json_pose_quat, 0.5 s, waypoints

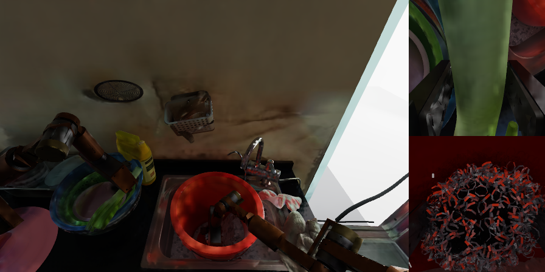R 570 -28 -142, 14 9 -99, 99 -2 14, 56. L 524 254 265, 20 -15 -97, -57 -82 0, 26. Base. Camera 113 2 756, 81 0 -58, 0 -100 0
{"right": {"position": [0.570, -0.028, -0.142], "rotation": [0.015, 0.710, 0.699, 0.083], "gripper": 0.056}, "left": {"position": [0.524, 0.254, 0.265], "rotation": [0.039, 0.946, -0.299, 0.119], "gripper": 0.026}, "base": [0.000, 0.000, 0.000]}

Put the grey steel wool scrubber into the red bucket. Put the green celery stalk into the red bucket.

{"right": {"position": [0.570, -0.027, -0.141], "rotation": [0.014, 0.709, 0.699, 0.089], "gripper": 0.070}, "left": {"position": [0.525, 0.255, 0.265], "rotation": [0.039, 0.947, -0.298, 0.118], "gripper": 0.015}}
